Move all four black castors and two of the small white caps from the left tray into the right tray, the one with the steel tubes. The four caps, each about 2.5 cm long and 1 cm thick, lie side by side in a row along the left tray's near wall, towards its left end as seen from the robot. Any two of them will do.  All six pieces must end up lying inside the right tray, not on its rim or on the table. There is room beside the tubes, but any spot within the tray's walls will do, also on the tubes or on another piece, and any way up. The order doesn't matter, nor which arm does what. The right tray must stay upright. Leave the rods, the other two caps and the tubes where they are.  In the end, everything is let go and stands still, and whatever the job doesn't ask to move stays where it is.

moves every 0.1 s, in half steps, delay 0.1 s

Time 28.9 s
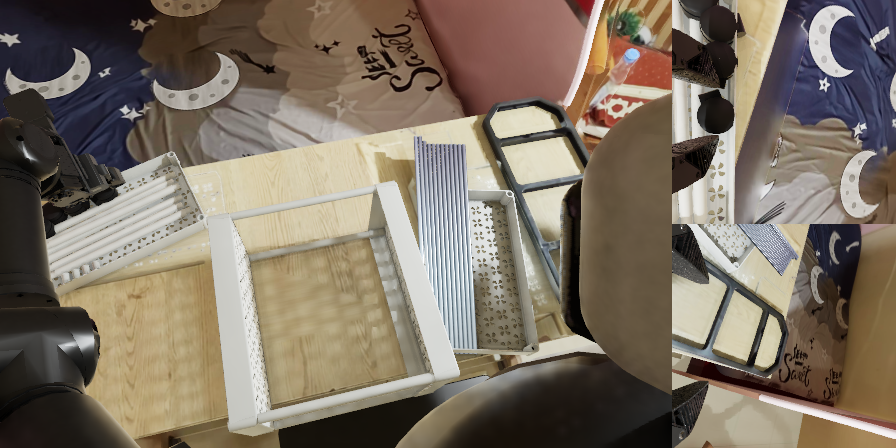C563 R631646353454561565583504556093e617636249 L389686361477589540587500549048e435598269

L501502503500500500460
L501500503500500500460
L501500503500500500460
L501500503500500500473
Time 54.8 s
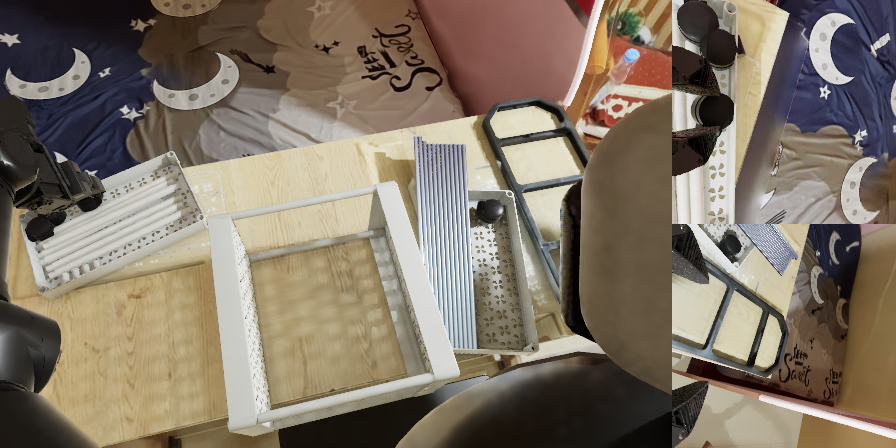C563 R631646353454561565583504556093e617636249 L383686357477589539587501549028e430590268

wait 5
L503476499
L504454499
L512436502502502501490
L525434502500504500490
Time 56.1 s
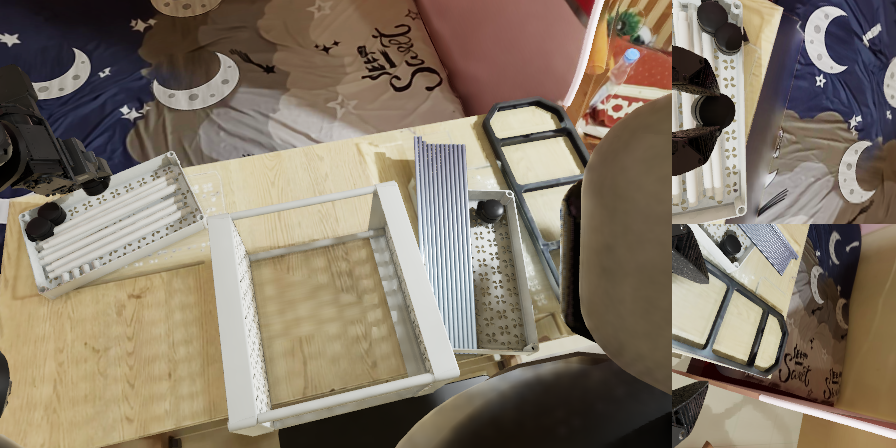C563 R631646353454561565583504556093e617636249 L394671358480589540589500545028e424588259

L575496503500512500490
L572496504500512500490
L574496505500510500490e508524494
L573496507500510500490e511526497
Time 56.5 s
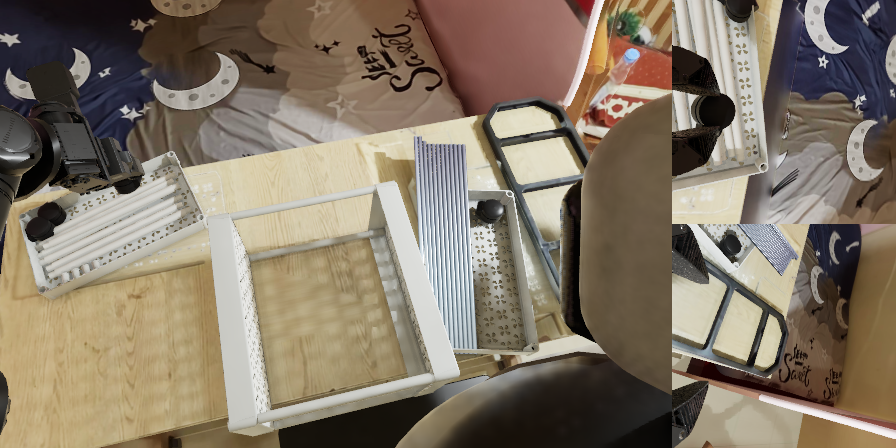C563 R631646353454561565583504556093e617636249 L408670358482589541592501538028e424591256

L579498509501512498490
L577496508500512500490
L578498506498512499490
L577498508499512497490
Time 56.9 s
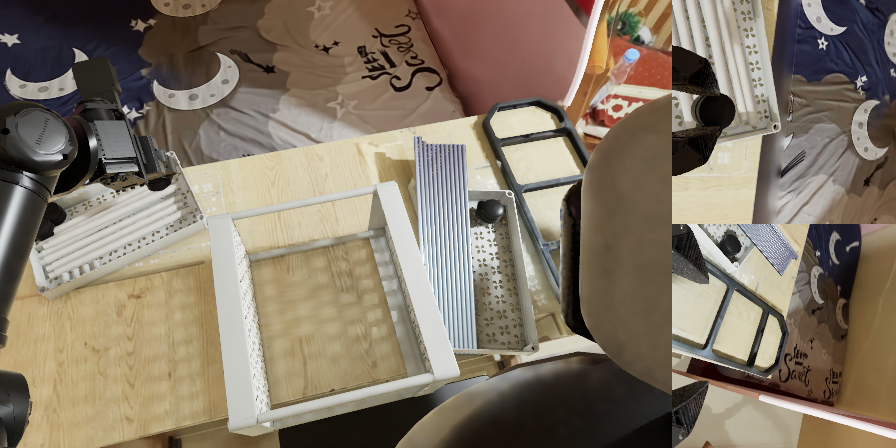C563 R631646353454561565583504556093e617636249 L423670359485590542595501531028e426595257

L575498508498510499490
L578500506498510499490
L582502507498512499490
L578502506498512499490
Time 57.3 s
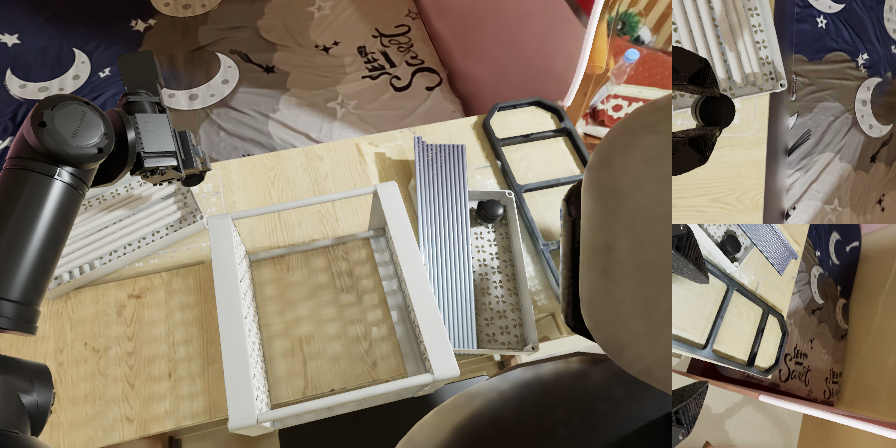C563 R631646353454561565583504556093e617636249 L438669361489590542597501525028e429597259

L578502506498512499490
L577500510498512499490
L577498510498512499490e532522525
L578496513498512499490e535522528
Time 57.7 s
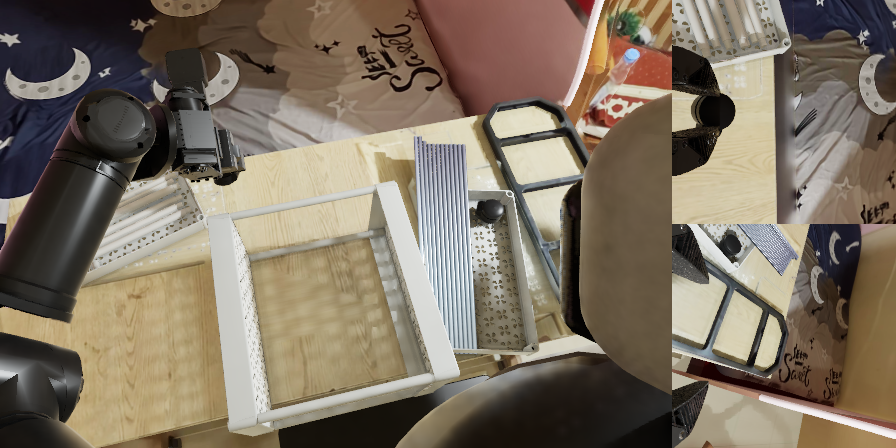C563 R631646353454561565583504556093e617636249 L452669362492591541598501517028e433600263

L578498513498510499490
L576500512498510499490
L576498512498512499490
L574498511498512499490
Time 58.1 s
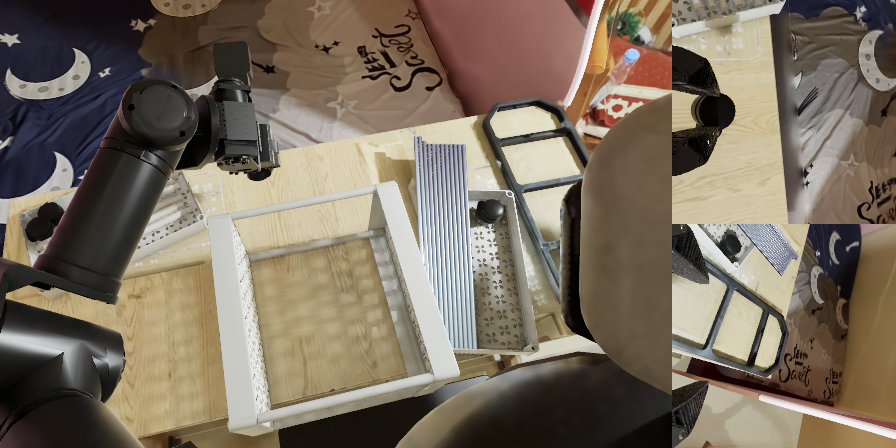C563 R631646353454561565583504556093e617636249 L467669364495591540599501510028e440603269

L574498511498510499490
L574500511496510501490
L574500511496512501490
L576498512498512499490
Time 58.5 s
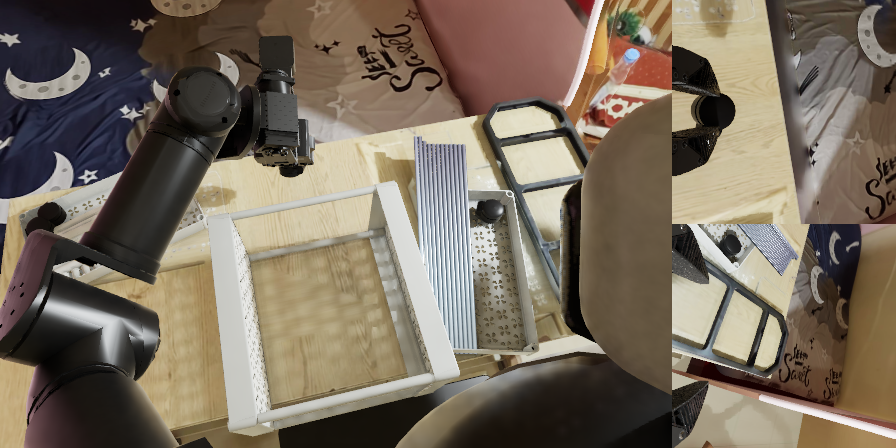C563 R631646353454561565583504556093e617636249 L482669366498592538600501503028e446604275

L574500511498510499490
L572500511497510501490
L572500511497512501490
L575500509497512501490
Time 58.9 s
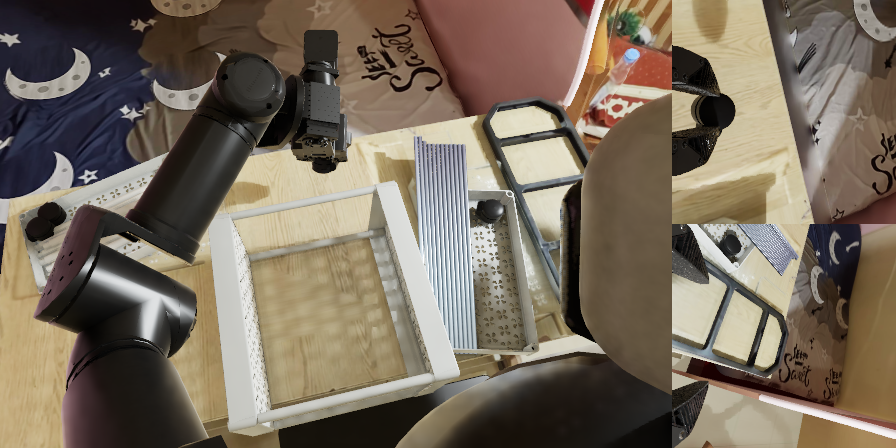C563 R631646353454561565583504556093e617636249 L497669368502593537600500495028e455604281

L573500509497510501490
L572498504499510502490
L571498500499512502490
L572500498500512500490
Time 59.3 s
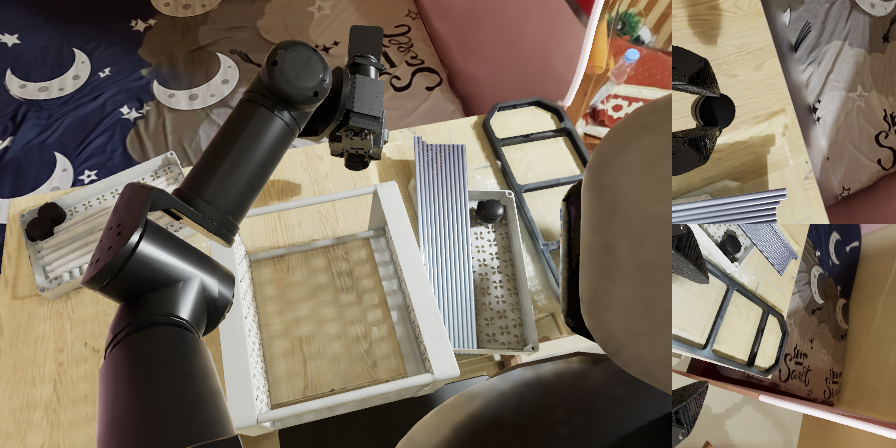C563 R631646353454561565583504556093e617636249 L512669369504594535599500488028e463603286

L573500494500512500490
L573500490500512500490
L571500487502512501490
L568500484502512501490
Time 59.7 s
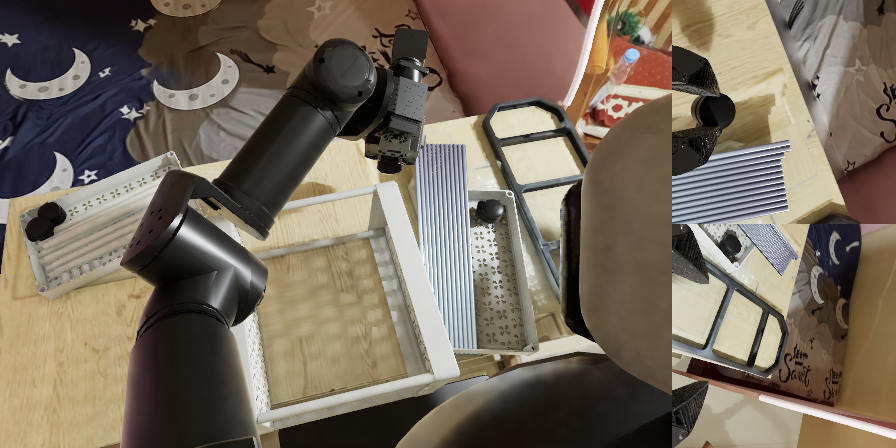C563 R631646353454561565583504556093e617636249 L526669367508594535598500480028e471603288

L571500477502512501490
L571502475503512499490e517498506
L569504468503512499490e511498504
L562502465504512501490
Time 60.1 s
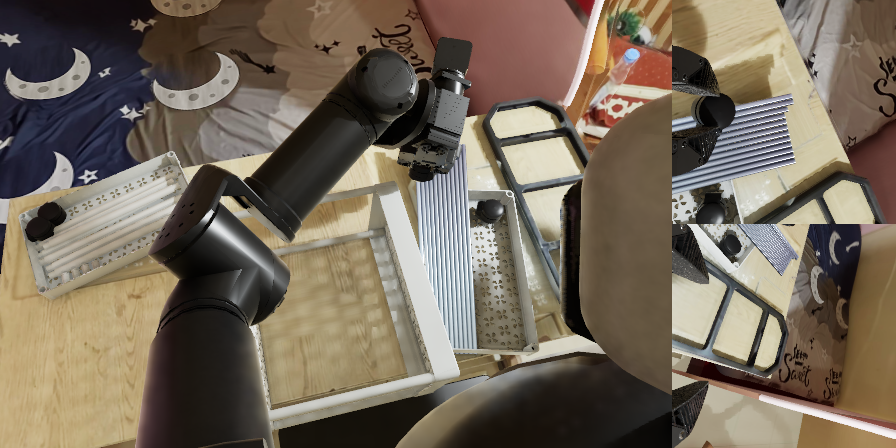C563 R631646353454561565583504556093e617636249 L540669362511593535596499472028e476603289

L564500464504512499490
L566502458505512497490
L561504455507512498490
L562504453505512497490e505504497
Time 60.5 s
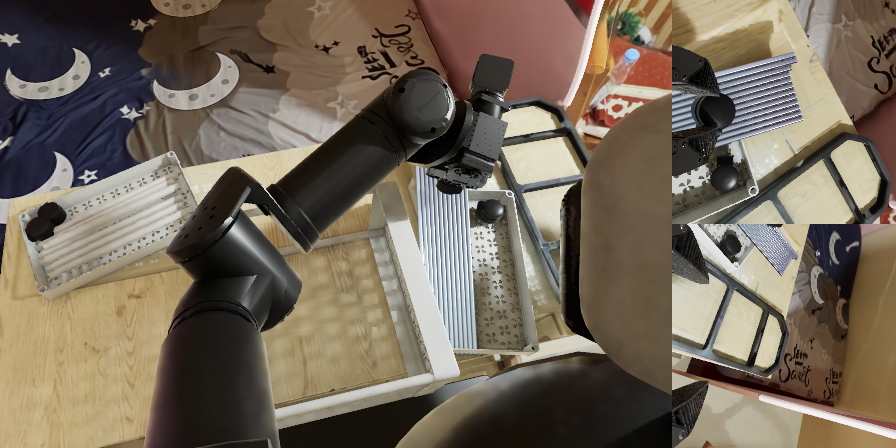C563 R631646353454561565583504556093e617636249 L552669355515592537594499465028e479605288

L558504450504512499490e502500501
L551502451506512500490
L550510449507512498490
L553518448507512498490
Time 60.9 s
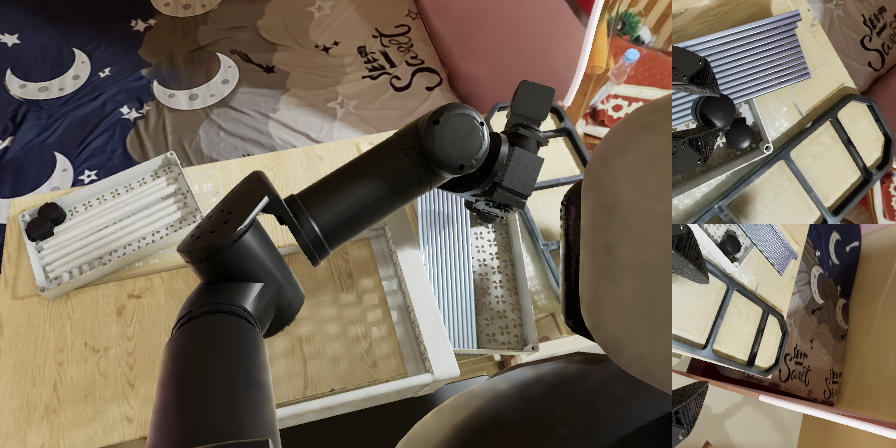C563 R631646353454561565583504556093e617636249 L563669346519590540591499458028e480607287

L533514464503508499490
L524526476e502498501
L518536485502502501490e499498502
L512542483503504503490
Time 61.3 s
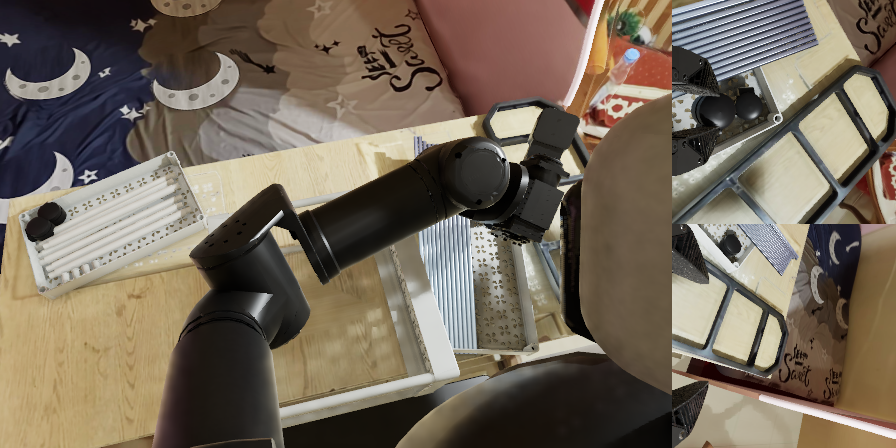C563 R631646353454561565583504556093e617636249 L571673339522589540589499454028e481610285

L505524491
L502522494
L500524500
L501526498
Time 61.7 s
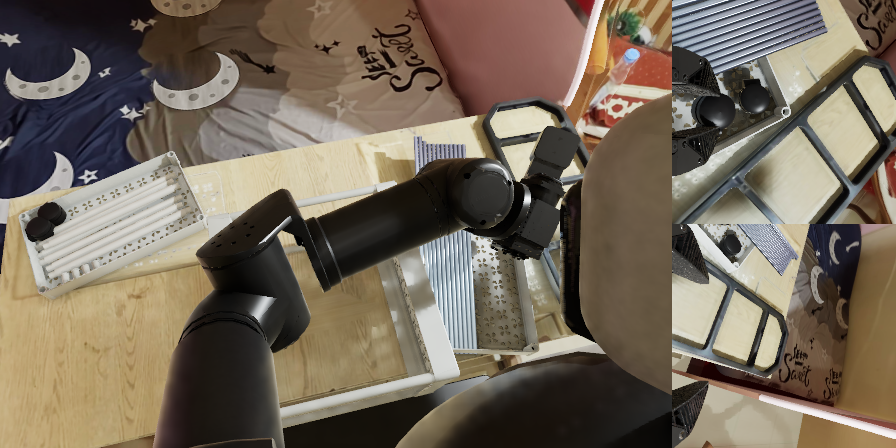C563 R631646353454561565583504556093e617636249 L572678338522588541588500453028e482611285

L501522498
L501518498e498494506
L500518500e496492505
L495518503
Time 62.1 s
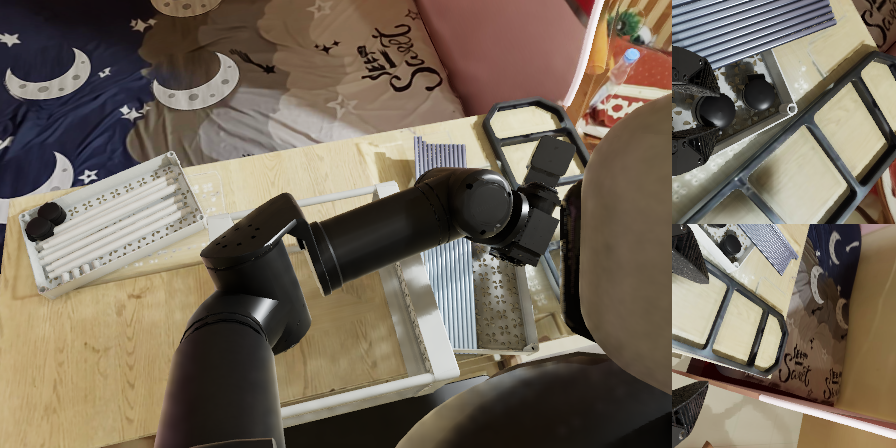C563 R631646353454561565583503556093e617636249 L573682337523588541588499453028e482611284

L494518504
L497512503
L497506501500500500514
L500502500500500500513
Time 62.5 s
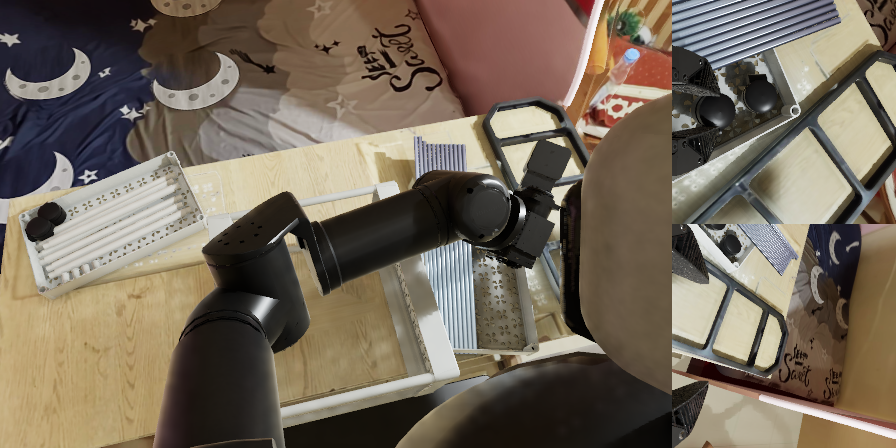C563 R631646353454561565583503556093e617636249 L572684337522588541588500453028e482611285

L499502502502500501511
L497502501502500501505
hold
hold
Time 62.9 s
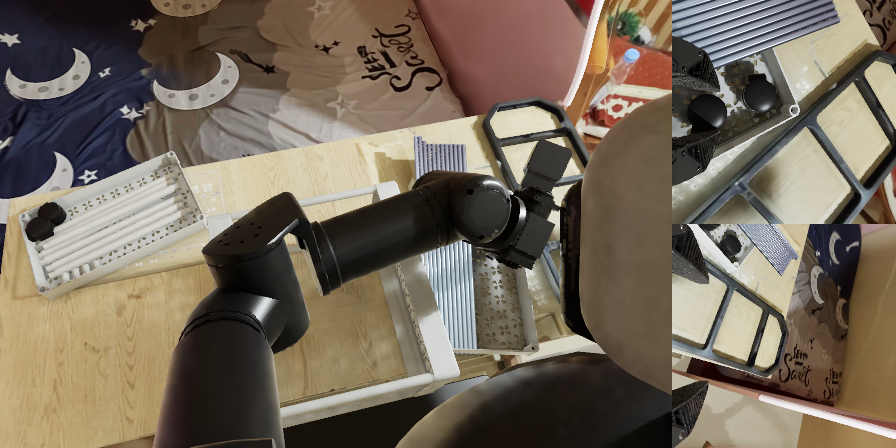C563 R631646353454561565583503556093e617636249 L572684337522588541588500453039e482611285

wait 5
L500478500
L500454500
L493436515498500499500
L481432527498498499500
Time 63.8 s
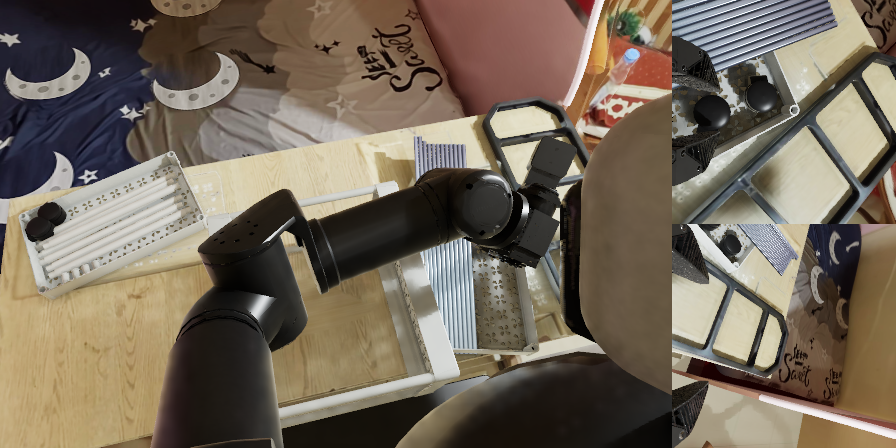C563 R631646353454561565583503556093e617636249 L572680337522589540588500453040e481610285

L462450547499494502500
L453470554497492501500
L445484558495490503500
L441486559495490503500
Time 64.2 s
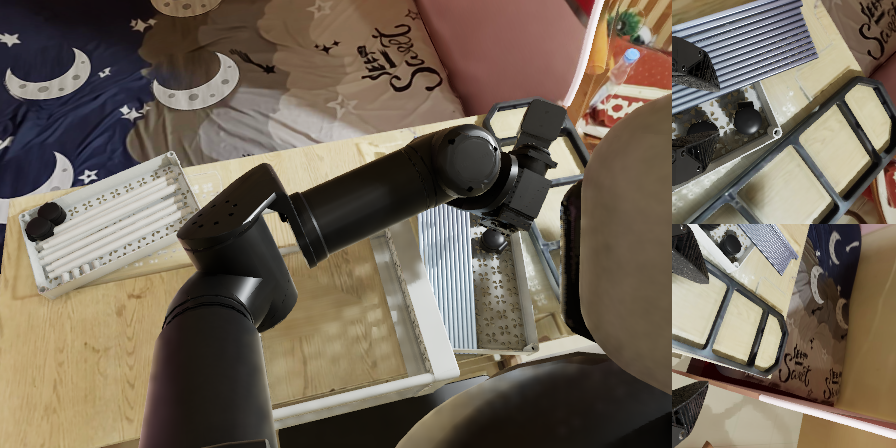C563 R631646353454561565583503556093e617636249 L565672344520590539590499456040e478605289

L442486557497492503500
L440488556497492503500
L439488552497490501500
L434488548497490501500e475466513
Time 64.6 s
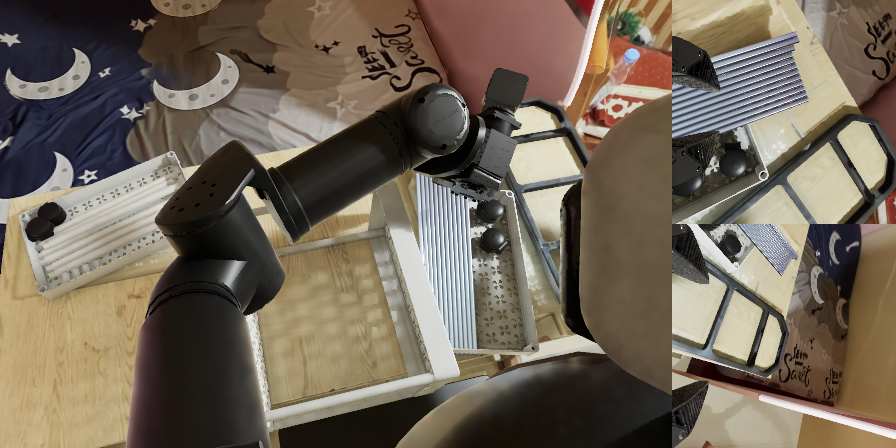C563 R631646353454561565583503556093e617636249 L554670354516591537592500461040e475599291

L435490544495490503500e477464513
L430490542497490503500
L429492536497492501500
L426492533497492501500
